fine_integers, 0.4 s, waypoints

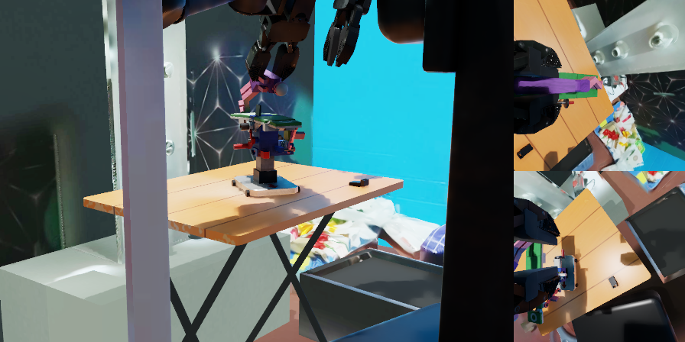R 371 -177 266, 11 25 -96, -94 35 -1, 34. L 364 21 241, 62 -18 -76, -27 -96 0, 24. Camera -696 858 311, 78 -60 -20, -61 -79 0
37073,-17705,26642,-16544,23785,2165,3450,36379,2134,24148,28337,-3959,10401,2384

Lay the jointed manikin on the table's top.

37101,-17717,26646,-16544,23780,2167,3476,35173,2476,22297,28666,-4126,9677,0
